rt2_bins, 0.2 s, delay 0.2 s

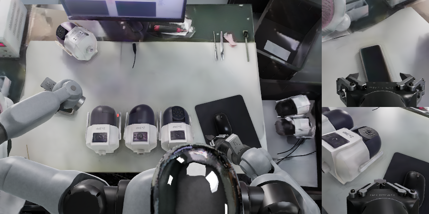R 270 -139 68, 49 41 -77, 64 -77 0, 0. L 425 477 94, 28 39 -87, 85 -53 4, 102. Camera -15 49 1288, 32 0 -95, 1 -100 0

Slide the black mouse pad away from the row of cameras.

0 132 132 120 127 130 131 255 129 130 124 126 131 145 0
